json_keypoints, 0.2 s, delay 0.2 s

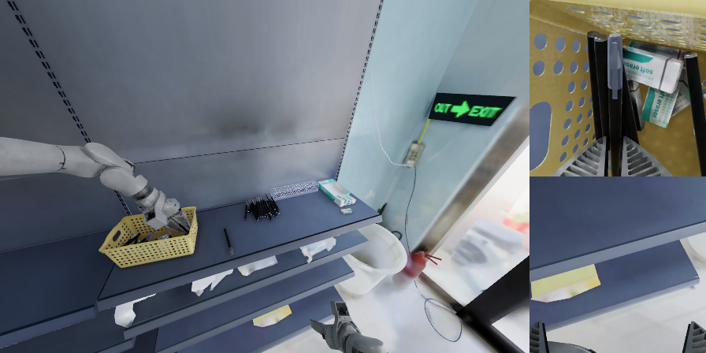R 331 -227 -267, 49 -1 -87, 1 -100 1, 119. L 546 368 46, 19 -30 -93, -38 85 -36, 11. Base. Camera 57 27 593, 86 0 -50, 0 -100 0
{"right": {"points": [271.7, -226.5, -162.2, 330.3, -157.6, -267.4, 331.3, -296.8, -265.9]}, "left": {"points": [522.4, 404.0, 158.2, 539.8, 381.0, 40.7, 551.6, 354.6, 51.7]}, "base": [0.0, 0.0, 0.000]}

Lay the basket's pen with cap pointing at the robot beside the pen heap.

{"right": {"points": [271.8, -226.5, -162.1, 330.3, -157.6, -267.4, 331.3, -296.8, -265.9]}, "left": {"points": [522.4, 404.2, 158.0, 541.9, 376.3, 42.5, 549.6, 359.3, 49.7]}, "base": [0.1, -0.1, 0.000]}
